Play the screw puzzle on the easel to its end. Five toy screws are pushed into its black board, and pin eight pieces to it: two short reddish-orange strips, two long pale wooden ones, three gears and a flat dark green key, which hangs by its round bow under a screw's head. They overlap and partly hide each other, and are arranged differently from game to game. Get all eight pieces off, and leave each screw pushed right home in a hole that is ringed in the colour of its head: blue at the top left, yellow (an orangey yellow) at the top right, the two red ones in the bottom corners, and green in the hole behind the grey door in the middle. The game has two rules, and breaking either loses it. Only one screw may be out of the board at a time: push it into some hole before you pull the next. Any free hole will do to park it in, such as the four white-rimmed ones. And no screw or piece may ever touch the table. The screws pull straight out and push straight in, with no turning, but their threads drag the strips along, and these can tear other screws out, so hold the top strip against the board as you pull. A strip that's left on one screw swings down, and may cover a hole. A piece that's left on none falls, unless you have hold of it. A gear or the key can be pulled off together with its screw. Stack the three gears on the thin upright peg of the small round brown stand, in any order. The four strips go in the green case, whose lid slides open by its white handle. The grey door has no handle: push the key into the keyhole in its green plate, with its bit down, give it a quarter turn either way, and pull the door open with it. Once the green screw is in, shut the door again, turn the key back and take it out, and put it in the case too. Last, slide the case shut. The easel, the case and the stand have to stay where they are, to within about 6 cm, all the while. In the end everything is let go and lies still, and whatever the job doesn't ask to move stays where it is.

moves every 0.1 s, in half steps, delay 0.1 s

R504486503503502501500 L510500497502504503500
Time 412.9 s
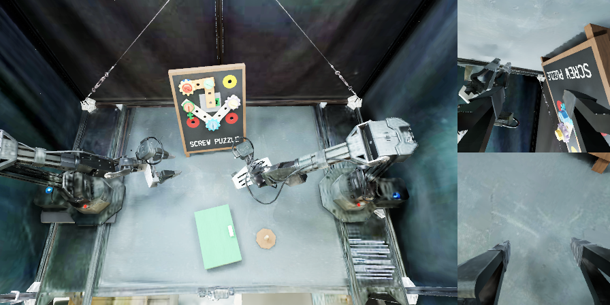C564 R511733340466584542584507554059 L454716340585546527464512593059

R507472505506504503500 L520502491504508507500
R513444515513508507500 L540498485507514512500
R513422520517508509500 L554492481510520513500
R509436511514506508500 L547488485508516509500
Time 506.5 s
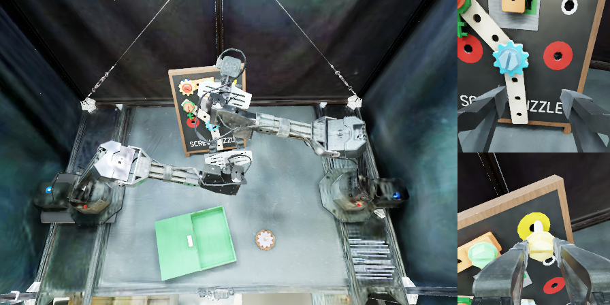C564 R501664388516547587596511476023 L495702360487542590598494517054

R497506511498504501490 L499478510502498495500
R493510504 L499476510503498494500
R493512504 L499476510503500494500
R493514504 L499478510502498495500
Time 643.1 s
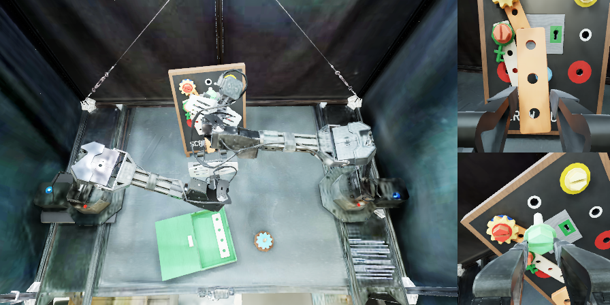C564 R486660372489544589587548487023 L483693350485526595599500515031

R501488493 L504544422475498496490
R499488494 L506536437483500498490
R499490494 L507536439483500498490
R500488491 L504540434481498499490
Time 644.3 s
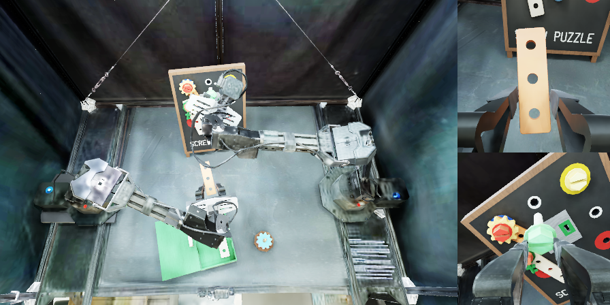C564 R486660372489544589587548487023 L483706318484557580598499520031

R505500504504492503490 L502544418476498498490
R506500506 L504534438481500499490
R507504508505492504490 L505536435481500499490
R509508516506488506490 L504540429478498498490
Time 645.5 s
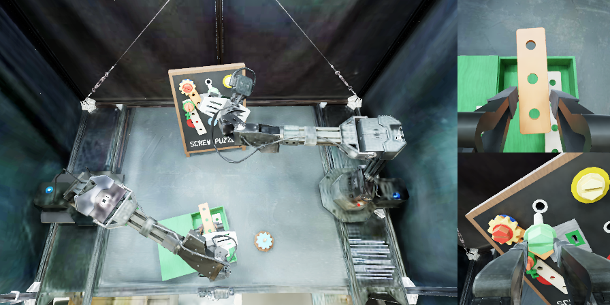C564 R487664378468536588584554509023 L482720287485581556597501524031

R499510514503496501490 L500544463488500500490
R501506518503496501490 L500540468489500501490
R502506512 L498532476492500502490
R500510509 L497530483495500503490
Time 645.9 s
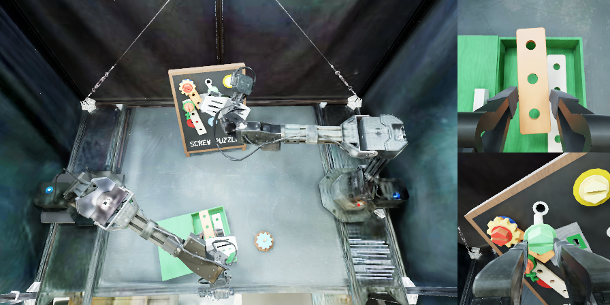C564 R487666380465535587583555512023 L482724282486585551597501525031

R498510505501500497490 L498532488
R497514504 L498536488495500503490
R498514505 L498534488
R498516505 L497528490
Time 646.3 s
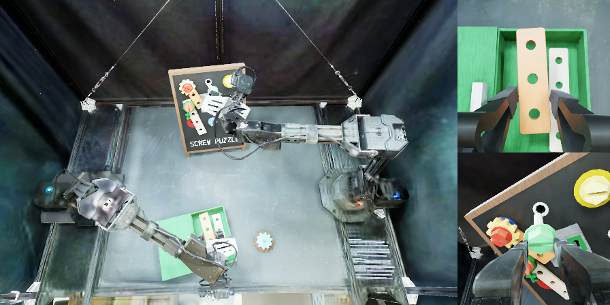C564 R487666381464534587582555512023 L482727281486586549597501526031

R498516505 L498524492
R500516504 L495520496
R498516505 L497518495
R499508503 L497514495
R500502500 L501512497498502501490
L501514497
L498512497
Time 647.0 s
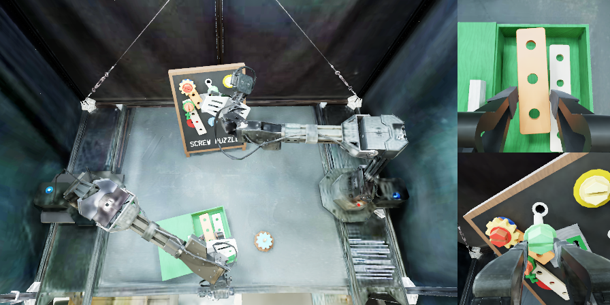C564 R487666381464534587583555512023 L482728281486586549597501526031

L498510497
L498510497
L499508498
L499508498
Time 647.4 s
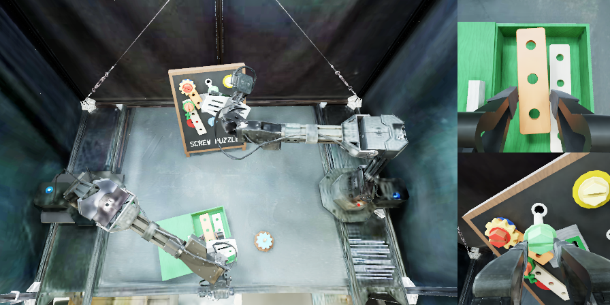C564 R487666381464535587583555512023 L482729281486586549597501525031

R497504499 L499508498
R497506499 L498508497
R498504497 L500508496
L501506497
L501506497
L499506498
L500508496
R498504501 L500506496
L500506496
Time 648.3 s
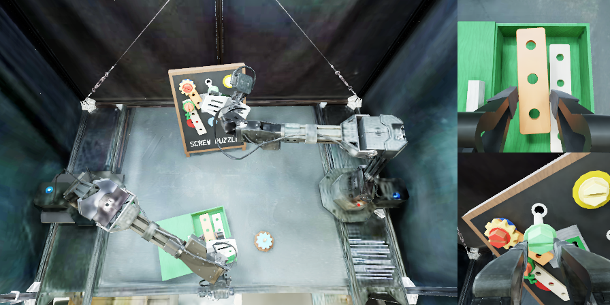C564 R487666381465535587583554512023 L482729281486586549597501525031

L499506498
L500506496
L499506498
L500506496
L501506497
L499506498
L499506498
L500506496
L500506496
L500506496
L500506496
R500500504499500503490 L500506496
R500498512499498503490 L501506497
R501496513 L501506497
R503504517 L498508497
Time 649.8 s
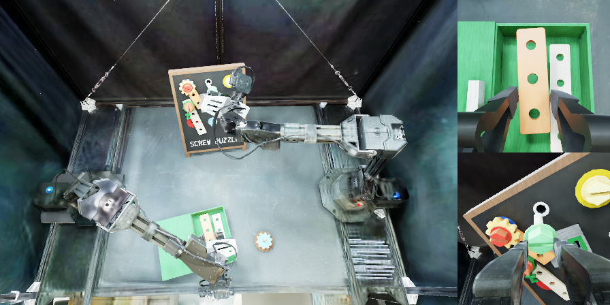C564 R486666382464535586583555513023 L482729281486586549597501525031

R502506515 L500506496
R501512513501500497490 L501506497
R499512514 L501506497
R503510517 L500506496
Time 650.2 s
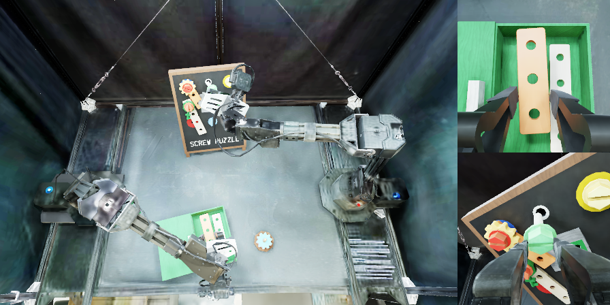C564 R486667383463535586583555513023 L482729281486586549597501525031

R506508519 L501504497
R509498516 L500506496
R512494514 L499506498
R512490514501502502490 L499506498
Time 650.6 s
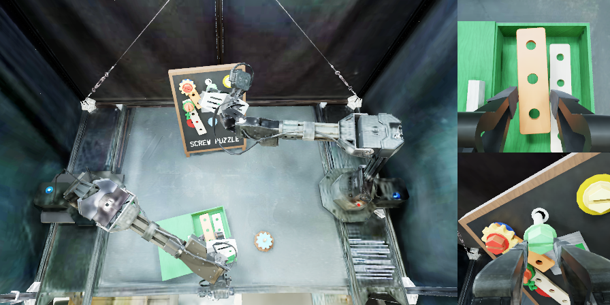C564 R486668385463535586583554513023 L482729281486586549597501525031

R515488515 L500504496
R515490515 L498506497
R517496518 L499506498
R513496511 L500506496
R513496507 L500506496
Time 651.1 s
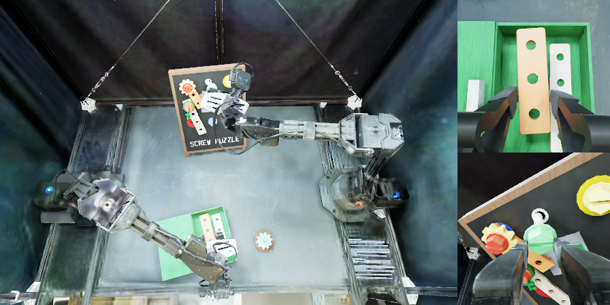C564 R486668385463535586583554514023 L482729281486586549597501525031

R513502507 L500504496
R513504507 L501506497
R515502510 L501504497
R519498514 L501504497
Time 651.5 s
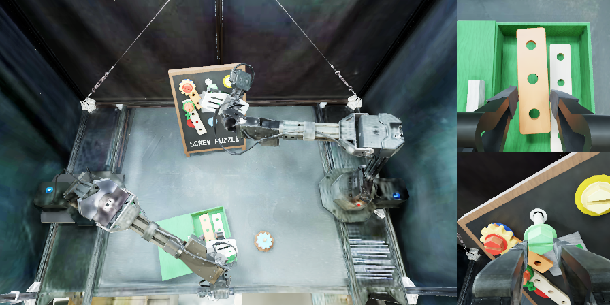C564 R486668385463534586583554514023 L482729281486586549597501525031

R519496514498504501490 L501506497
R515498515497508499490 L499506498
R507500512494512497490 L500504500
R504502511495512496490
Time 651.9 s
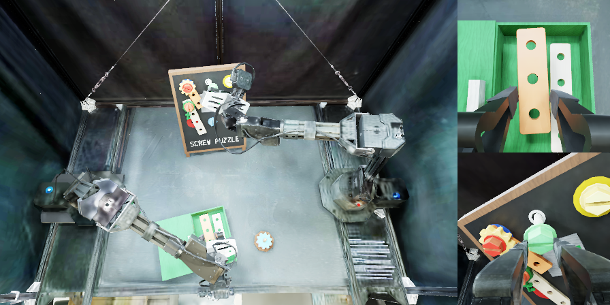C564 R486668386464535586583554513023 L482729280486586549597501525031

R501502513493516492490 L499504498
R498502513490518490490
R499502514491518491490
R498500513489518492490 L500506500
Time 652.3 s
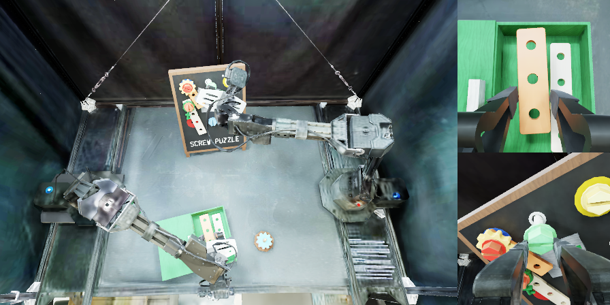C564 R485668386472540587586551504023 L482729280486586549597501525031

R495500512491518491490 L500504500
R498502517491518491490
R500500521492516493490
R503500517494512497490
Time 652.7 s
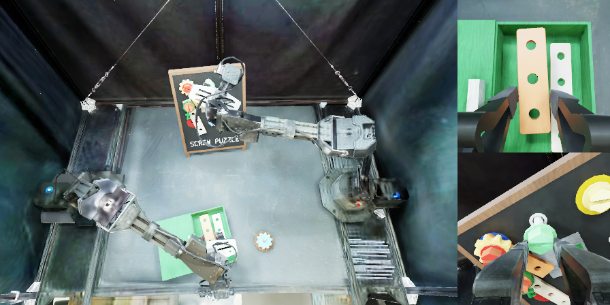C564 R484668387483546587589546493023 L482729280486586548597501525031

R505498518497508499490
R508500514
R507500512
R507500512
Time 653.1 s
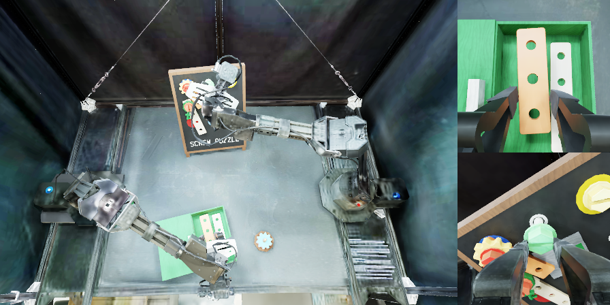C564 R483668388486548587589545490023 L482729280486586549597502525031

R508500514
R509498511
R509500511
R507498512
R509502511
R509500511
R507496512
R509500511
R507502512
R509500511
R509500511
R507502512
R509500511
R509500511
R510500513
R509500511
R507498512
R509500511
R509498511
R508498509
R506498510
R505506513
R504508519
R501512522501500497490
R504508519
R501508518
R501506518500500500490
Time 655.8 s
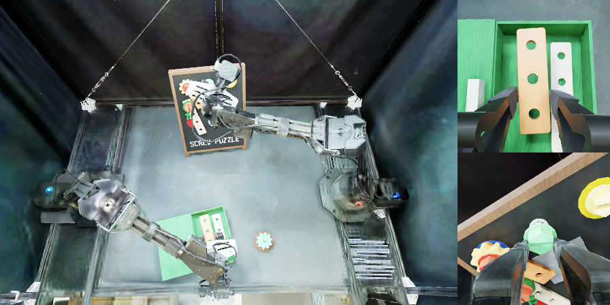C564 R483669390486548587589545490023 L482730280486586549597502525031

R501506518
R502504520
R501506522
R500504521
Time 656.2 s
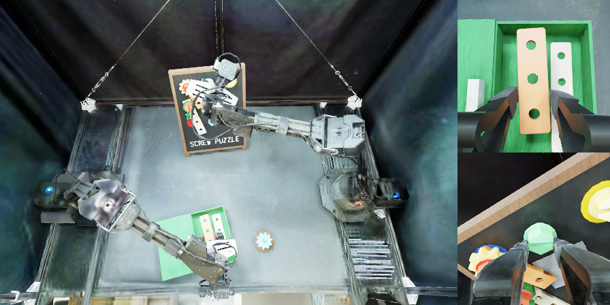C564 R483670392486548586589545490023 L482730280486586549597502525031

R501506522
R500506521
R502504520
R502504520
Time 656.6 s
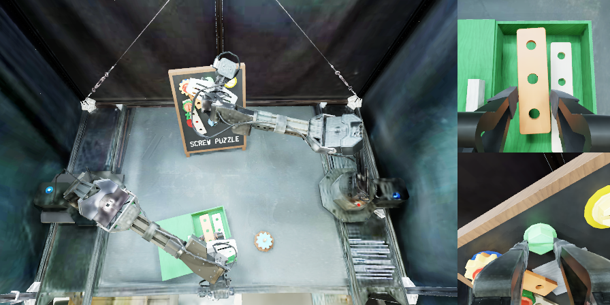C564 R482671394486548586589545490023 L482730280486586549597502525031

R500506525
R500508530
R500510532
R500500500
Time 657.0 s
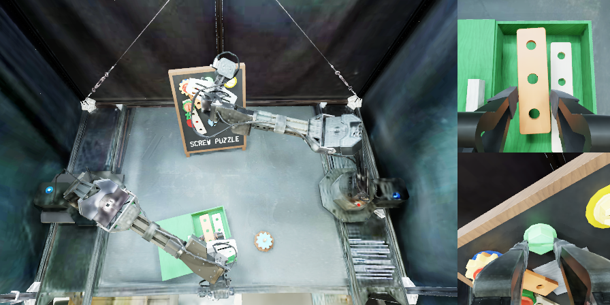C564 R482671394486548586589544490023 L482730280486586549597502525031

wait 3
R499500503500500500517 L504506503502498499490
R499500503500500500517 L506510503503498498490
R498498501500498500514 L505524504
L502534503503498498490
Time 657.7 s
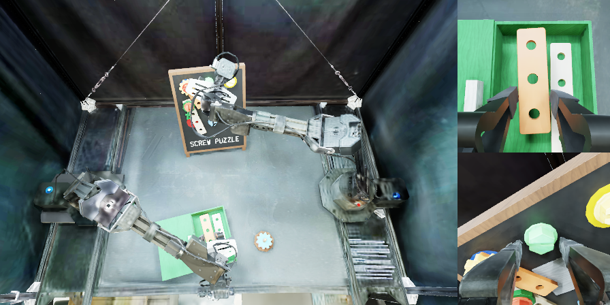C564 R482672395486548586589544490037 L482731281486586549597502525031

R502492495 L497540502
R503490489499500503500 L494542501501498502490
R503486477 L494532501499498503514
R504480466501498502500 L496522500501500502511
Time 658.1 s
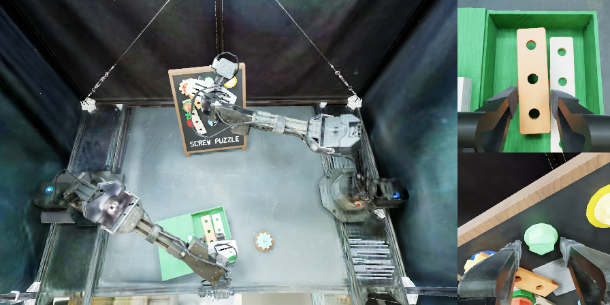C564 R482672395486548586589544490038 L483736281486586550597501525031

R500480447502496499505 L496514500501500502509
R496480427503494496505 L496510500
R487484423504494495500 L500492500
R481492426503494494500 L502476499499500498500
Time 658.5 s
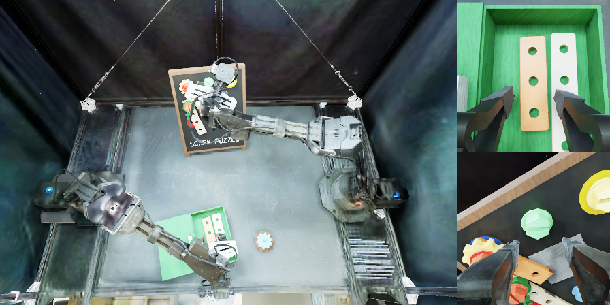C564 R482672387488548587591540491043 L482737281486586550597501525040

R487492448503494496500 L503460498
R489498465 L506444499
R492494477 L504426500501496493500
R493494483 L502418499503494489500
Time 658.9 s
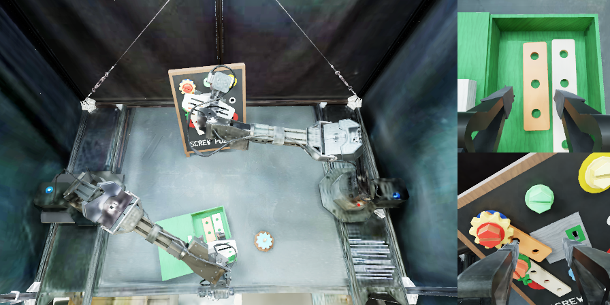C564 R481671382487548587592539492043 L482733281485585550597502526040

R494494485 L492422507508488486500
R494494485 L484430512512482484500
R494494485 L476438518518478479500
R494494485 L470448524521474477500
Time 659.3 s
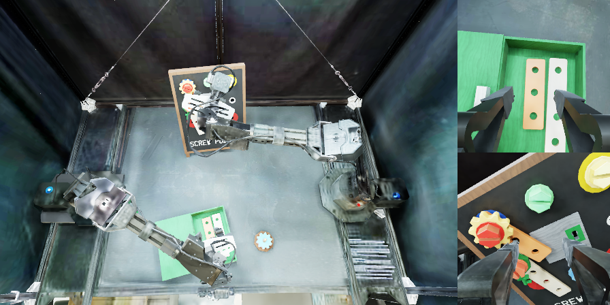C564 R481671382488548587592539492043 L481723283487583554594493533040

R496494489 L467450528522472474500
R497496490 L466452530523472471500
R499498494 L467452532523474471500
R499496494 L466454530523476471500
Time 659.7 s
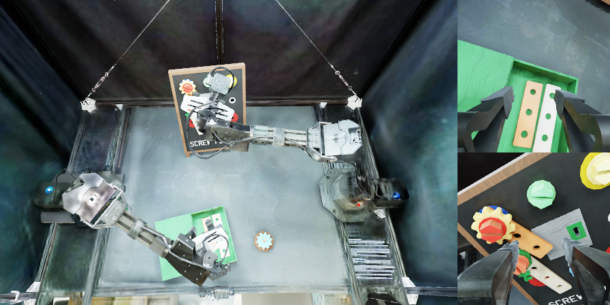C564 R480671381487548587592539493043 L476716288489577563585474546040

R500498496 L466458528524476468500
R499494494 L466456530523476467500
R499496494 L466454530523476467500
R500494496 L469454531523478467500
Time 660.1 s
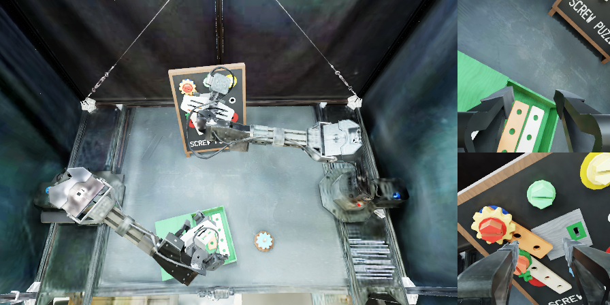C564 R480671381487547587592539493043 L471710293492569572570453553040

R499498494 L467456532522478465500
R499496494 L468458529521480463500
R500496496 L468458529521482463500
R500498496 L467456532521482463500
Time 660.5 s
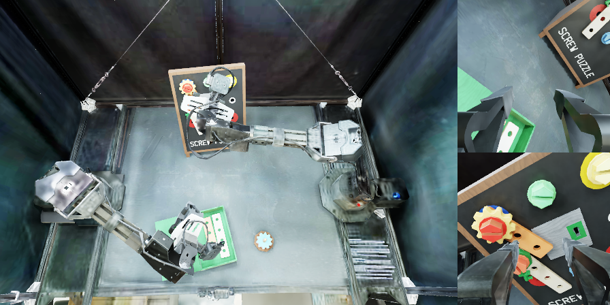C564 R480671381487547587592539493043 L466703298495561579551433554040

R500496496 L467458532520482461500
R500496496 L469458531519482460500
R501496497 L472462532520484461500
R500498496 L473466534520484461500
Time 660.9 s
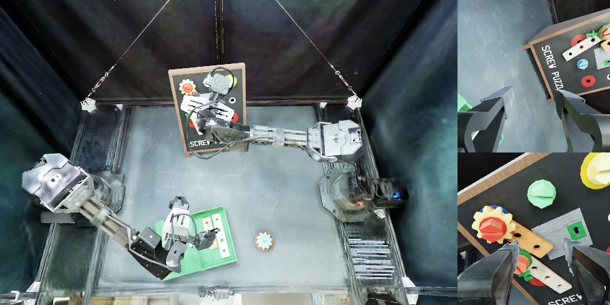C564 R480671381487547587592539493043 L461697303499552585528418550040

R500498496 L477470540520482461500
L482472546521480460500
L488476552521478463505
L490480556521476463505
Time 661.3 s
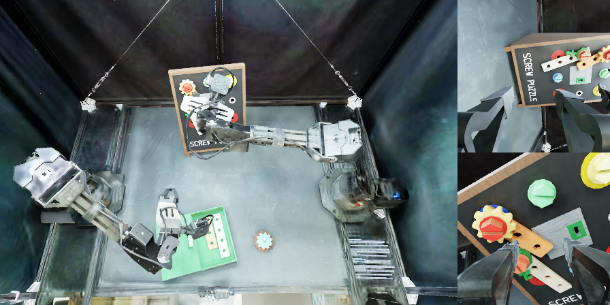C564 R480671380487547587592539493043 L457691310501541591500409541042

R501496497 L492482559521476463500
L491482558522476465500
L490482556523478464500
L490482556523478464500
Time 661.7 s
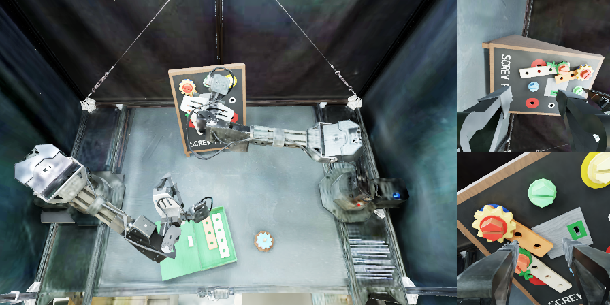C564 R480671380486547587592539493043 L456689318497533594478408531045

L491482558523480464500
L491482558523480464500
L491482558523480464500
L490482556524482461500
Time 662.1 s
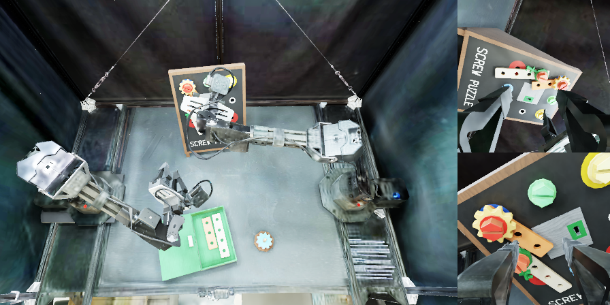C564 R480671380486547587592539493043 L455687326492522597455412516045

L492486555526482465500
L494492551527484466500
L498498554528484468500
L503504551531486469500
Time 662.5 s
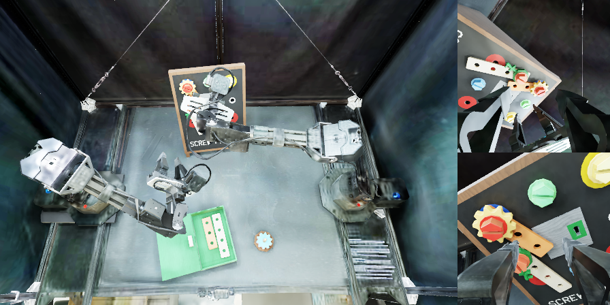C564 R480671380486547587592539493043 L455684335486512598435424500045

L511510549531486469500
L521514546533488468500
L527520544533490468500
L532524544533492468500
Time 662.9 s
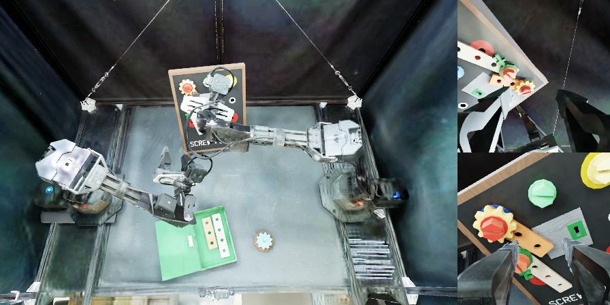C564 R480671380486547587592539493043 L457686343480498598421441483045

R496504489503500496506 L532524541533496468500
R492508477503498494506 L532526541533496468500
R474522457505496488510 L532526541532498466500
R459536447505494484507 L532526541530500467500
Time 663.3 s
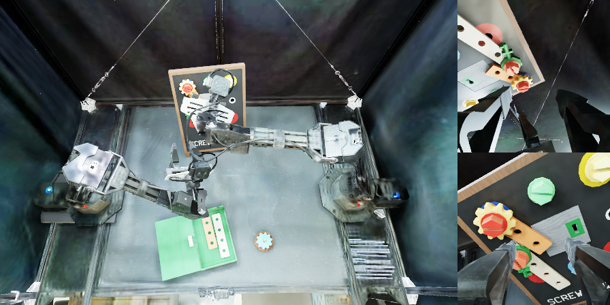C564 R480670378487547587592538494049 L462690349477485596411462473045

R445554455508492477508 L532526541530502467500
R437564469509492475505 L531524540530504467500
R455550489506496483500 L519516530520502478500
R463546521505498488500 L519518530520502478500
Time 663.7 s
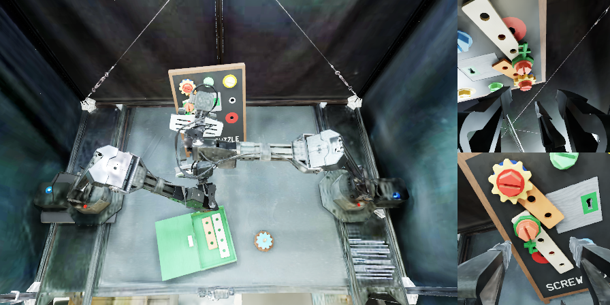C564 R471678370488545589596526500059 L468694356475474593405487471045

R464544543505498488500 L522520531522504474500
R472540541505498488500 L516516525516502480500
R485532547502502492500 L513518532519502480505
R489528543 L517520534521504477505
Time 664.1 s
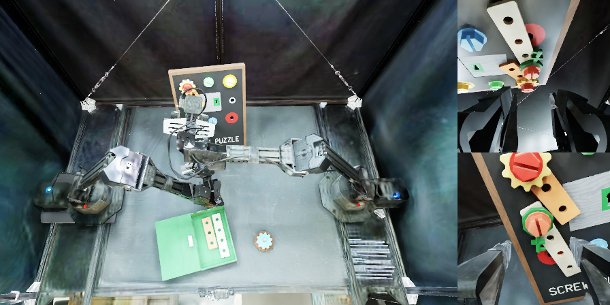C564 R466682374488544589598521502059 L471697359473469591404502473046

R492524534503500496500 L510518531517502481500
R496522525 L505514529513498486500
R495518516 L503512526512498489500
R499518514 L501514527511498491500
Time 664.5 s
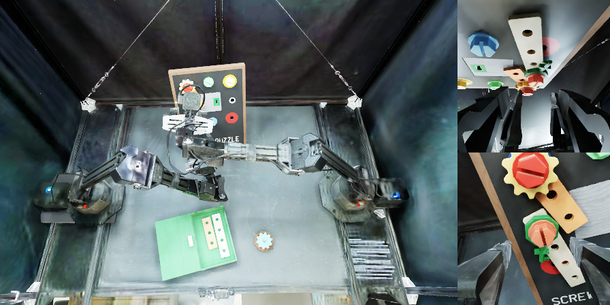C564 R465683377488543589598521503059 L473700364471464589404515475049

R501520513 L500512525509500492500
R501516513 L499508519507498496500
R502516515 L498506517504498495500
R500516512 L498506517505498497500
